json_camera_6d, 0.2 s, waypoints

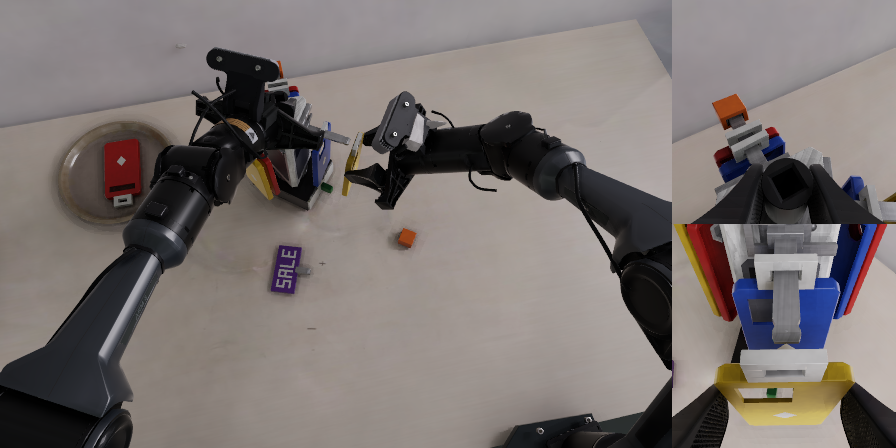R 38 -98 722, -75 -2 66, 34 -87 35, 59. L -76 -163 663, 27 -52 81, 95 30 -12, 24. Camera 764, 0 -38 -92
{"right": {"position": [0.038, -0.098, 0.722], "rotation": [-0.565, -0.488, -0.666, 0.335, -0.873, 0.355], "gripper": 0.059}, "left": {"position": [-0.076, -0.163, 0.663], "rotation": [0.179, -0.801, -0.571, 0.946, 0.300, -0.124], "gripper": 0.024}}

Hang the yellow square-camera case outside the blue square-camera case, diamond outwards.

{"right": {"position": [0.033, -0.101, 0.722], "rotation": [-0.567, -0.490, -0.662, 0.324, -0.871, 0.368], "gripper": 0.019}, "left": {"position": [-0.076, -0.163, 0.663], "rotation": [0.179, -0.801, -0.571, 0.946, 0.299, -0.124], "gripper": 0.000}}
